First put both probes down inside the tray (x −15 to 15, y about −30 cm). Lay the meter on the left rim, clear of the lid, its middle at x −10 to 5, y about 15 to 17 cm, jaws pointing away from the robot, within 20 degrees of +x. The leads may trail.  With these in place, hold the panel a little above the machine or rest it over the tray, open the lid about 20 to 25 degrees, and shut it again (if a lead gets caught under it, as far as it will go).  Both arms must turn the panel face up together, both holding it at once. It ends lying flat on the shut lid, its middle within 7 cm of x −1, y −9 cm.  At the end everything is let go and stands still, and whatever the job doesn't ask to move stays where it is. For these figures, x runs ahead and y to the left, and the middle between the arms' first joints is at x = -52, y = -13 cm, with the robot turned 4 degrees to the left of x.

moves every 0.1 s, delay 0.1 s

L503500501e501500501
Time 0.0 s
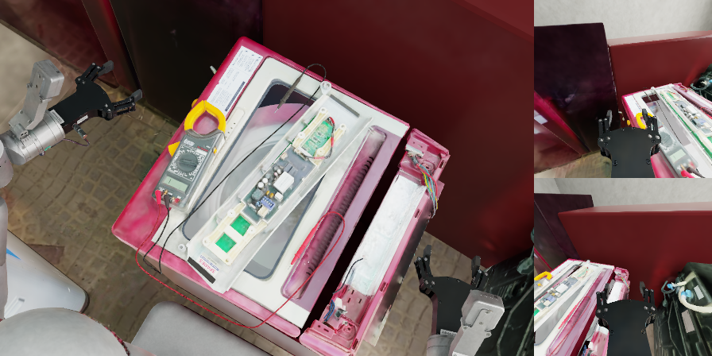C572 R573735293520527594598502479071e508761188 L436731367568525569571501429071e374758259

L510500503499501498500e503501505
L522500506498503495500e506501511
L533501508497504493500e510501517
L544501510496505492500e513500522
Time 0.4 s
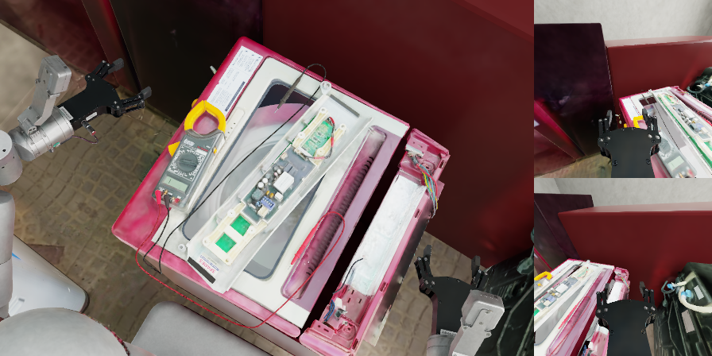C572 R573735293520527594598502479071e508761188 L442731369571523566569497428071e376758262

L554501510495506491500e515499527
L563501508494507492500e518497531
L569504506492508494500e520495535
L574506503491508495500e521492537
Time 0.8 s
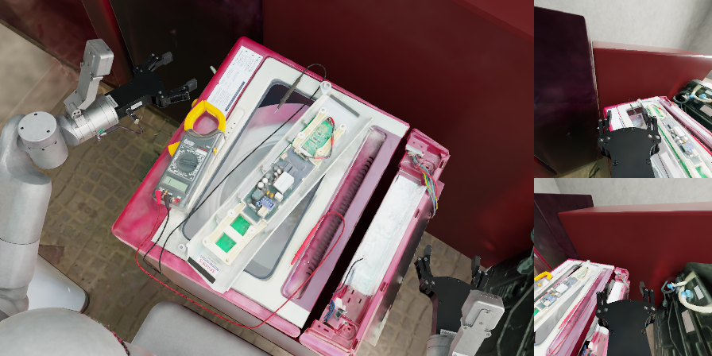C572 R573735293520527594598502479071e508761188 L464732373579519558561482423071e382757272

L575510500491507498500e522489538
L574515497492507502500e522486538
L571519495492506505500e522482538
L564525495492504508500e522479537
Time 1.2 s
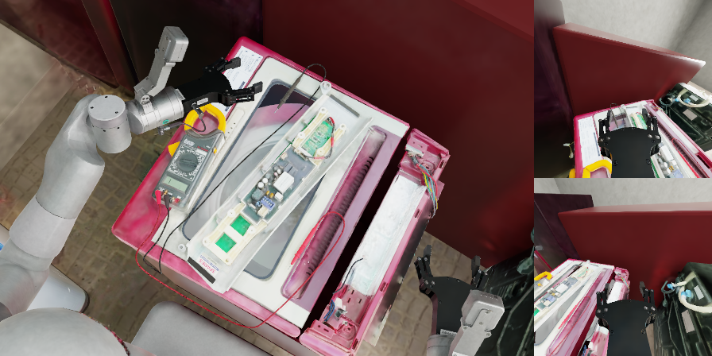C572 R573735293520527594598502479071e508761188 L494737373584525548554471421071e390752287

L554530496494502511500e521476536
L543533500496501514500e520474533
L530535505497499516500e519472531
L518534511499496517500e517472528
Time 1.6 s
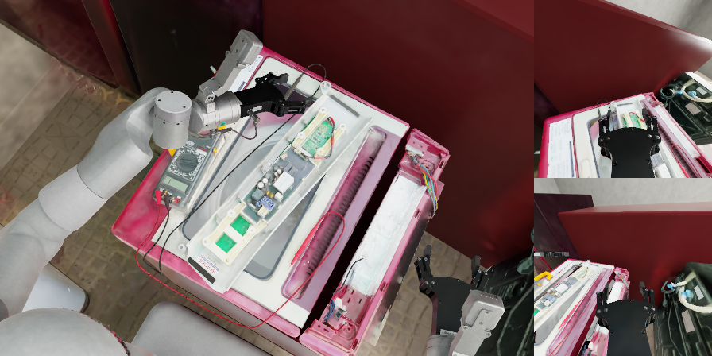C572 R573735293520527594598502479071e508761188 L514750372579543543557472423071e398743301

L507532516501494517500e515472525
L497528521502493516500e513473521
L489522524502493516500e511475518
L485517525503493514500e509477515
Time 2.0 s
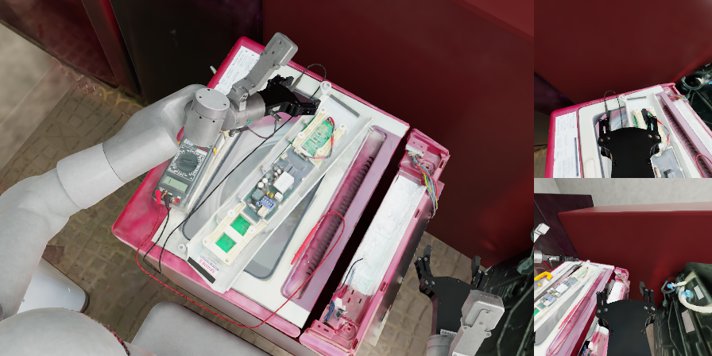C572 R573735293520527594598502479071e508761188 L516764378563560549569486429071e404733310

L485510522503494511500e507481511
L487507518503495508500e504486508
L491503512502497505500e502491505
L495501505e501497502
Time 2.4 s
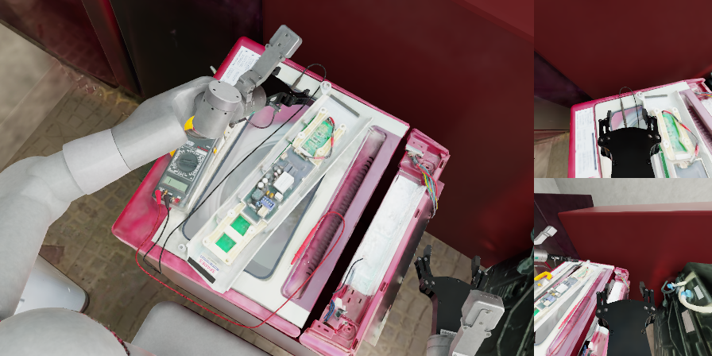C572 R573735293520527594598502479071e508761188 L511768386550566556575498434071e406726315

L498500502
hold
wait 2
R499499502e501500500
R497495506501499499500e503500500
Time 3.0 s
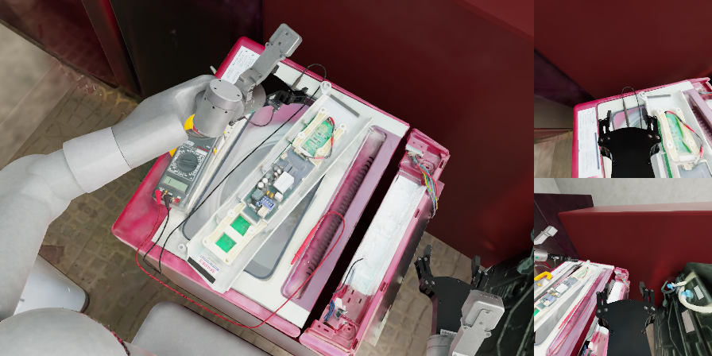C572 R573735293520527594598502479071e508761188 L510768387549567556575500434071e406725315

R493489513503498498500e506499501
R489483519505497497500e509499501
R484479524505496496500e512498501
R480476527506496496500e515497501
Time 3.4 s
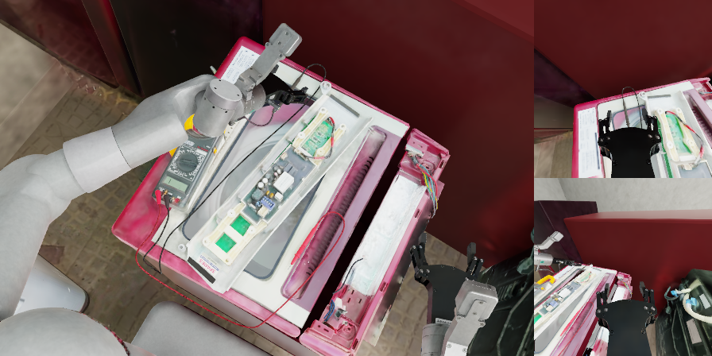C572 R570730299518522596598501481071e511760189 L510768387549567556576500434071e407725315

R475473530507496496500e516496501
R471474530507495497500e518495502
R467475530507495499500e520494502
R464478530507495500500e522493502
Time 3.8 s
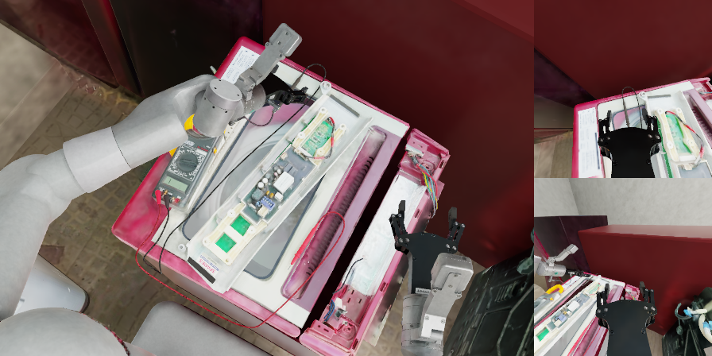C572 R560720310513512598599499487071e517759189 L510768387549567556576500434071e407725315

R460483528505495501500e523492502
R460489525503495503500e523491502
R460496522502496504500e523490501
R461504518499497506500e523489501
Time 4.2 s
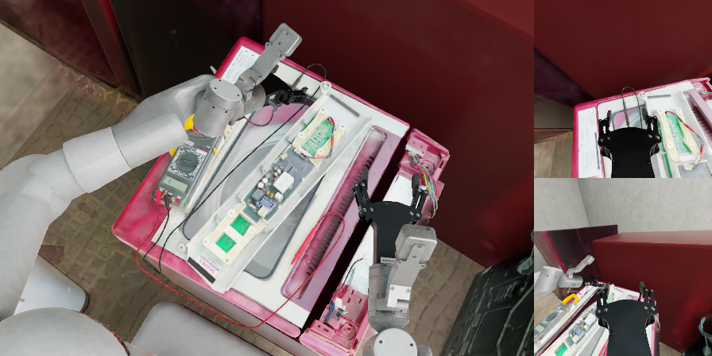C572 R545715321507506600600505492071e526756190 L510768387549567556576500435071e407725315

R461514514496498507500e523488500
R465521509494499506500e522488500
R467531505491500507500e521487499
R471538500489501507500e521487499
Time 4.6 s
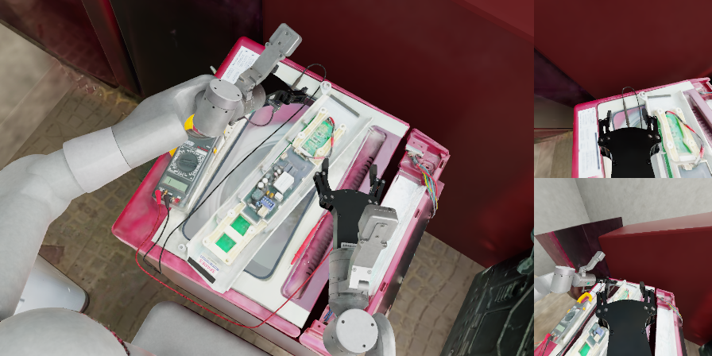C572 R530722326505514599598516493071e534751190 L510768387549567556576500435071e407725315

R475543495487502506500e520486499
R480547489485503505500e518486499
R484549484484503503500e516487499
R488548480484503502500e515487498
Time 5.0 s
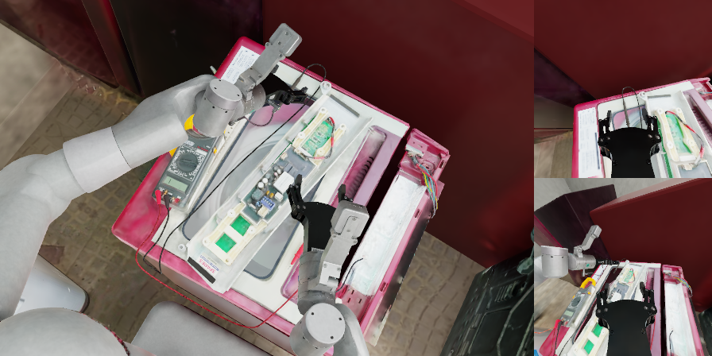C572 R521742323507534594596523484071e542746190 L510768387549567556576500435071e407725315

R491546478484504502500e513488498
R495542477485504501500e511489499
R497535478487503500500e509491498
R499528480490503499500e508492498
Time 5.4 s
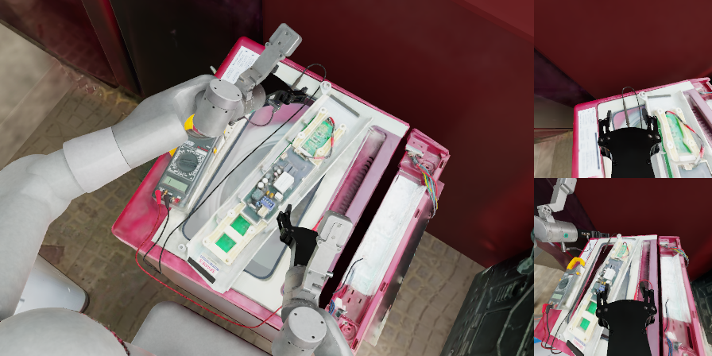C572 R517760314511555583594521474071e546742189 L510768387549567556576500435071e407725315

R499520484493502499500e506494498
R499511490495501500500e503496499
R500503496e501499500
hold
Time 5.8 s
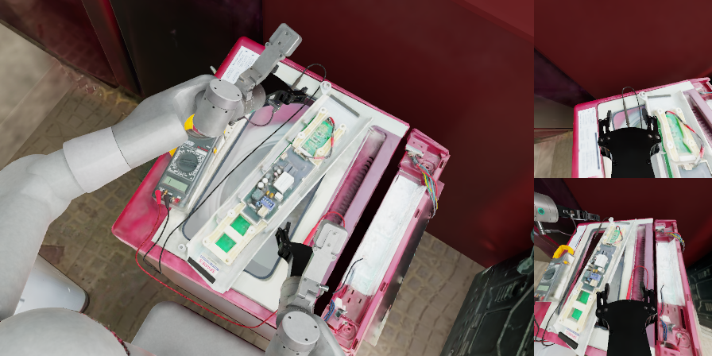C572 R517768308513562577594518469071e548740189 L510768387549567556576500435071e407725315

hold
hold
hold
R501503501500501498460 L500504501500499500460
R501507501499502497460 L501507502500499500460
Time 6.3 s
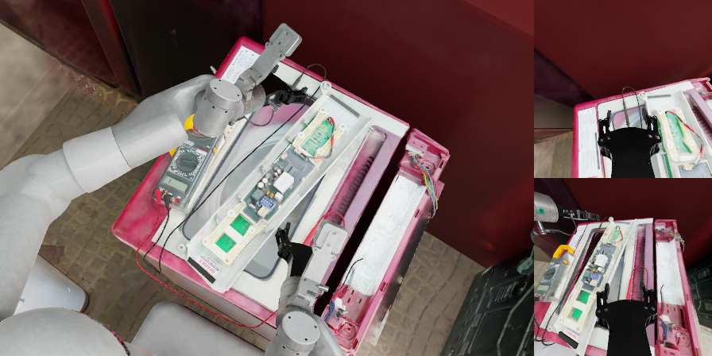C572 R517768308514562577594517469066e548740189 L510768387549567556576500435065e407725315

R500516501497503495467 L502515503500500500469
R501519502496504493487 L503520503500500500488
R498514502497503496500 L502516502
R498511503498502498500 L503513501
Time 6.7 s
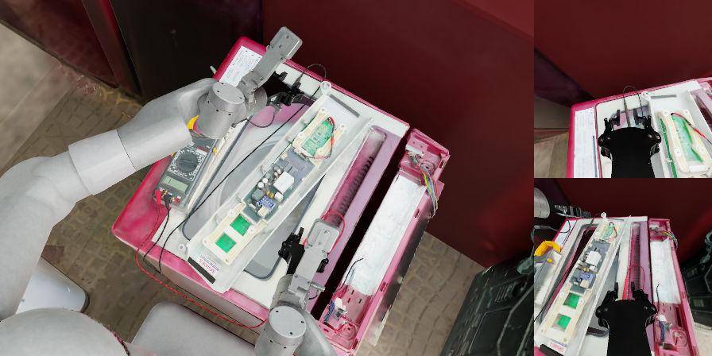C572 R518773308523564574593509464029e545743192 L510774388548567557576500435029e408726314

R500512502498503497500 L502512502
R500513501498502496500e487511504 L502513502
R499510502499502497500e486511502 L502511501
R498509500 L501507500
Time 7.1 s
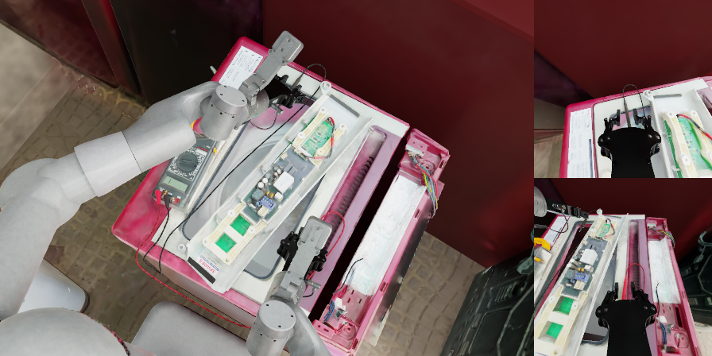C572 R519777309529564572592503461029e542747194 L511778389548567557576500436029e410727314

R498508500 L501506500
R499508500499500499500 L501507501
R499508500 L502507500
R499507500499501499500e488508498 L501506500
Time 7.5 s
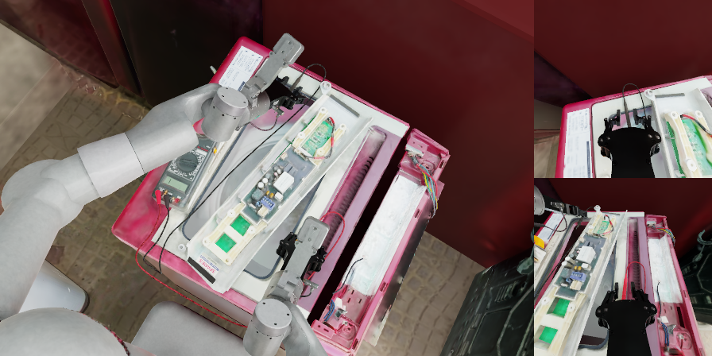C572 R519780309530564571592501460029e539748194 L512781390548567557576500436029e411727313

R500506501e487509497 L501505500
R497507500 L501505500
R499504499 L501503500
R499502499
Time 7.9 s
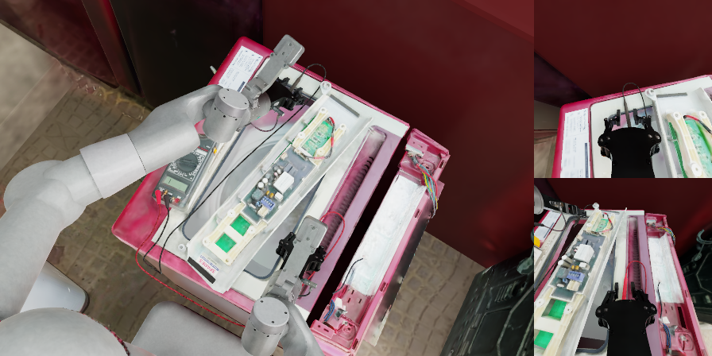C572 R519781310531564570591500459029e537750194 L512782390548567557576500436029e412727313

hold
hold
hold
R500501500500500501471 L500500499501500500471
R500501500500500501471 L500500499500500500471
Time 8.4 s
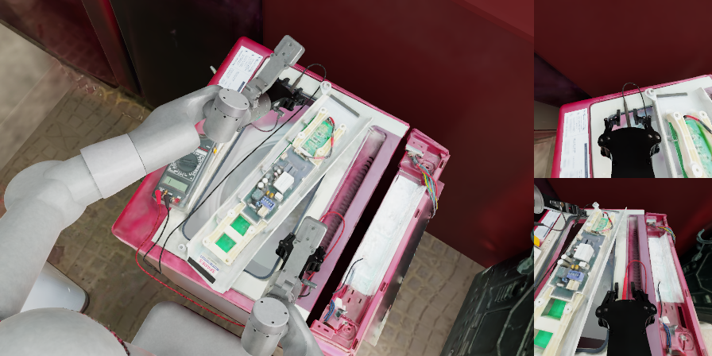C572 R519782309531564570591500459023e536750194 L512782390548567557576500435024e412727313

R501500500500500500482 L500500500500500500483
R500500500500500500492 L499500501500500500494
R500500500500500500492 L499500500500500500494
R500500500500500500493 L500500500500500500494
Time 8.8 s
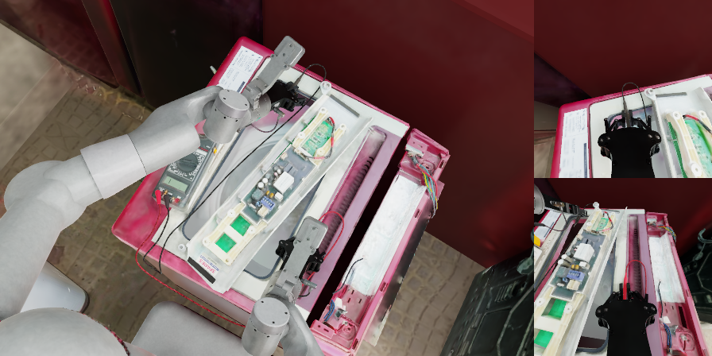C572 R519782309531564570591501459008e537750193 L512783390548566557576500435008e412727313

R500495500 L499494498
R500489500 L497488496
R507481500498500500493 L493475490500501499494
R513476501497500500493e495504505 L490466484499503498494
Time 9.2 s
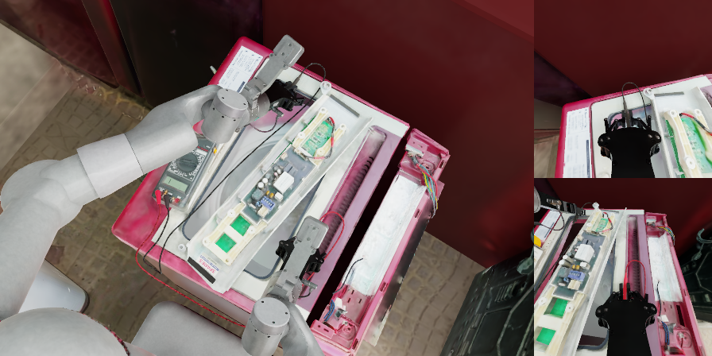C572 R519780309531566569591500459008e536750194 L511779388548567557576500435008e409727313

R521479501497501500492e495503504 L490465481499506496494
R523489499495501501493 L490469480499507496494
R527492498494501500493 L489472479499507497494
R520493500497501499493 L493481487499504498494
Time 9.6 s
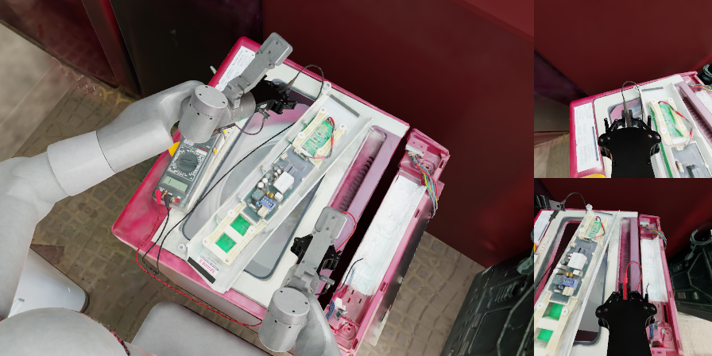C572 R527774308530571564591498459008e536751195 L507767380555566551570496429008e398727315

R524496500496501499493 L492483486499504497494
R530501497493501500493e509494505 L491479479498507497494
R540498498493502499493 L488474477498508496494
R526498499495501499493 L492481486499505497494
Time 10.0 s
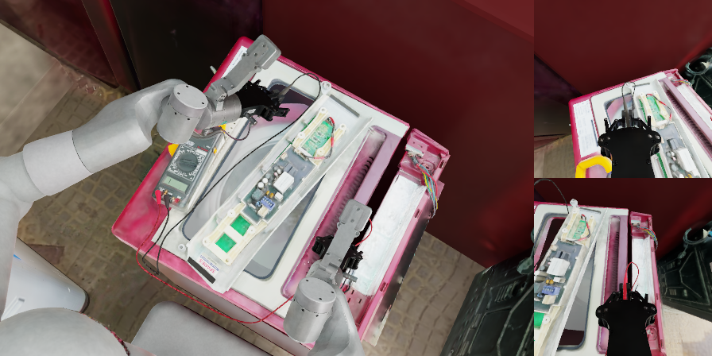C572 R537774307531576557591495458008e540748197 L504759372562565544564491423008e390725315

R523500500496501499493 L492483485499505497494
R523505499495501500493e524480503 L491478478498508497494
R529506498494502500493e529474503 L488473477499508496494
R524501499496501498493 L492481486500505497494
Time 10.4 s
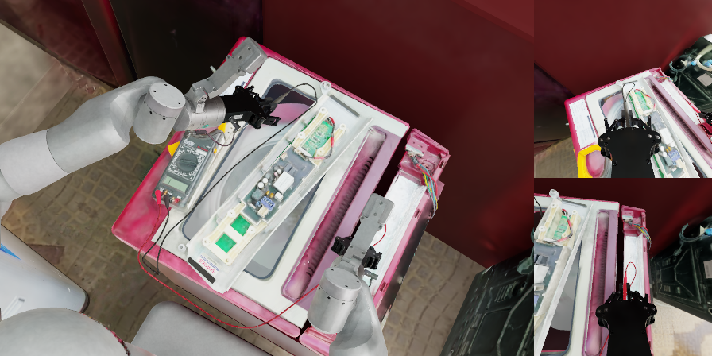C572 R546776306531581551590493457008e545744198 L500751364569563536556487418008e382723314

R514506501 L492483485499505497494
R507515500498500500493e510489498 L491478478498507497494
R509521497497500500493e511488498 L488473477498508496494
R509511499 L493482486499505497494e484487500
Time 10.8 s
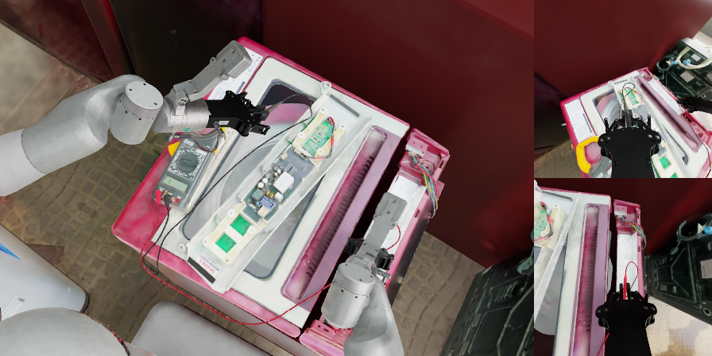C572 R551781306531582548590491457008e550739198 L497743356574561528547482414008e375720313

R504513500 L492482486500505498494e484485500
R500519501 L490478478499508497494
R499526499 L488473477499508496494
R498518499 L492481487499505498494
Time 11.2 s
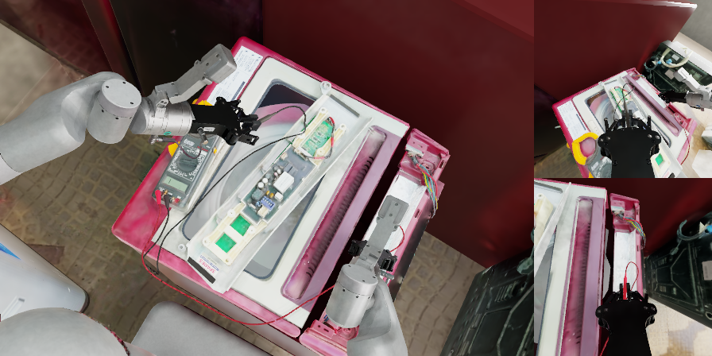C572 R554787306533582548590489457008e551738198 L493735348579558519537478410008e368715312

R498515499 L493481485499505498494
R498516500 L491476479499507496494
R498519499 L488472477499508495494e481482494
R498513499 L492482486499505497494e487485497
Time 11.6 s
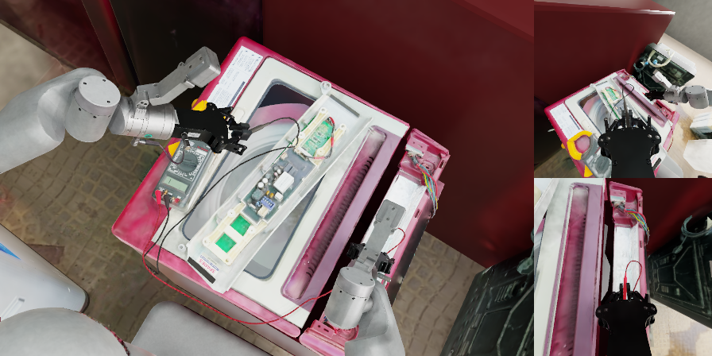C572 R554793306533582547590489457008e550739197 L490727340583555510528474407008e363712311

R498509499 L492483486500505498494
R498508500 L491478478499508497494
R498509500 L488473477499508496494
R498506500 L492481486499505498494
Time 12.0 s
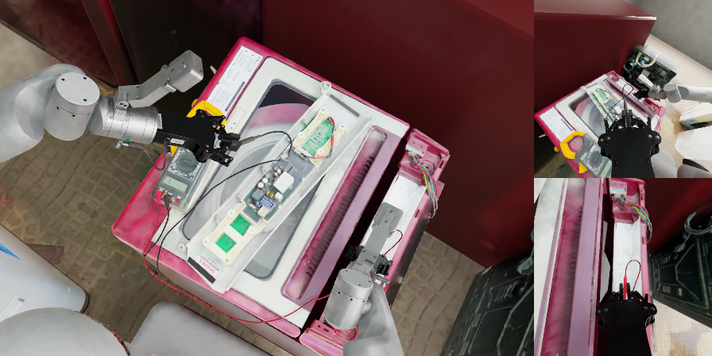C572 R553797306532582547590489457008e550740197 L486719332586551500517471406008e358707309

R498504500 L492482485499505498494
R498504500 L491476479499507496494e488486494
R498504500 L489473477499508496494e486484493
R498503500 L492483486500505498494
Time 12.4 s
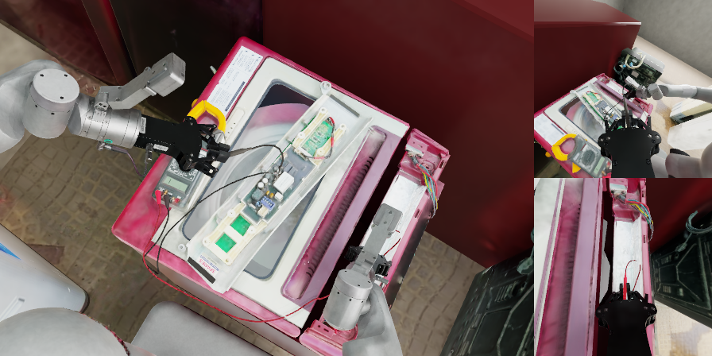C572 R553799306532582547590489457008e549740197 L483710324587548491507468405008e354703307

R498501500 L492483485499505498494
R498501500 L490478478498507497494
L489473476499508496494
L493482485500505497494
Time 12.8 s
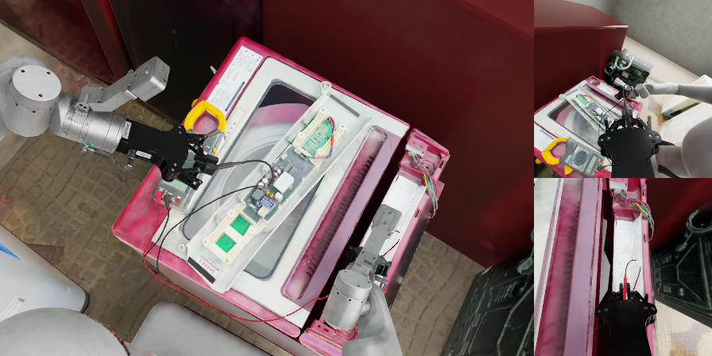C572 R553799306532582547590489457008e549740197 L479703316588544481497466406008e351700305

L493482485499505497494
L490477478498507496494
L488473476499508496494e492489494
L492483485500505498494
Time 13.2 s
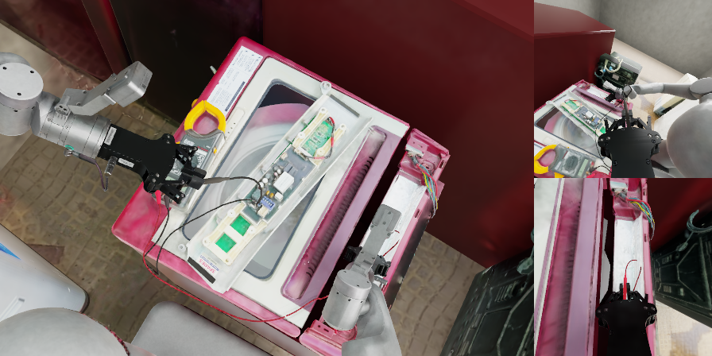C572 R553799306532582547590489457008e549740197 L475694308588539472487464408008e349698303

L493483485500505498494
L491479478498508497494
L489475476499508496494
L492482485500505497494
